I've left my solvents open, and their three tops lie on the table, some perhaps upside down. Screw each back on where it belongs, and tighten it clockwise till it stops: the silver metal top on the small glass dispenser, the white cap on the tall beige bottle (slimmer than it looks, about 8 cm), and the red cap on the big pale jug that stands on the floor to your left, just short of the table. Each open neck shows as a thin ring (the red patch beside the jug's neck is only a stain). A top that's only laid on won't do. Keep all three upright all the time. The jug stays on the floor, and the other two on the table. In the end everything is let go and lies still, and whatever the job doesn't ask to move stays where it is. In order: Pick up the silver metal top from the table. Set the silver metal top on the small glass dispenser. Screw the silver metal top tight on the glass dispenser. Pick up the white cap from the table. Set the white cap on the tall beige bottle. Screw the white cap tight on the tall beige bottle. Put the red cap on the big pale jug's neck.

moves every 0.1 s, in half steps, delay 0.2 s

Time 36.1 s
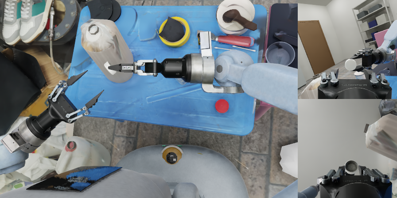C572 R437658297402479502481594529034e572624250 L427659290581501559555534424062e311595210

R498496502 L502496500
hold
hold
hold
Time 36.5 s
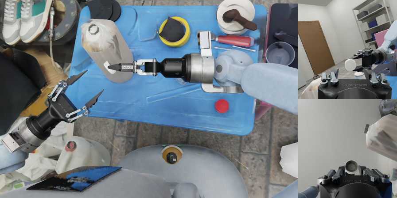C572 R436657297402479502480594529034e572624251 L427658290581500558555534424062e311596211

L510500507
L519500517
L535498526
L546498534500502498500
L540496530
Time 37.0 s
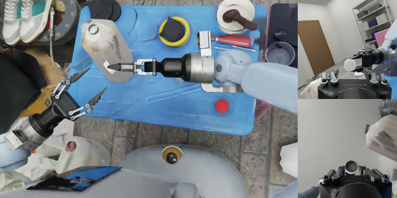C572 R436657297402479502480594529034e572624251 L431659293581501559555534424062e312600211

L527496527
L513500513502500500460
L502498506502500500460
L498502502500500500467
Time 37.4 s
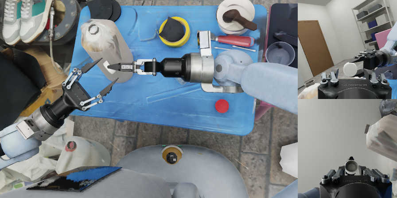C572 R436657297402479502480594529034e572624251 L438658297582500558554533423052e313608212

L500502500500500500486
L500502500500500500486
L500502500500500500486
R500500500500500500529
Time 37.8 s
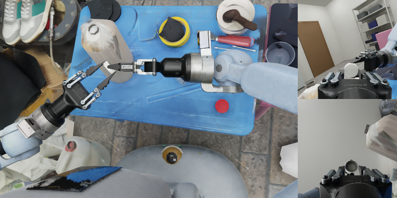C572 R436657297402479502480594529034e572624251 L437658298581500558555534423034e313608212

R500500500500500500529
R502500500500500500523
R502500500500500500507
R516504499 L489500491
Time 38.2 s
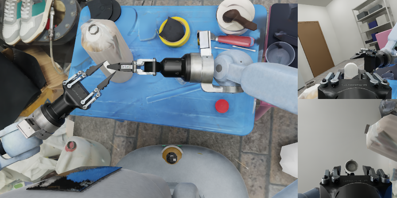C572 R436657297402479502480594529060e572624250 L437658298581500558555534423034e313608212

R530508500 L479500485
R538516508510504491500 L467496488497504514490
R541520512519506485500 L464488496495506524490
R525514523531510476500 L469466520496510538490
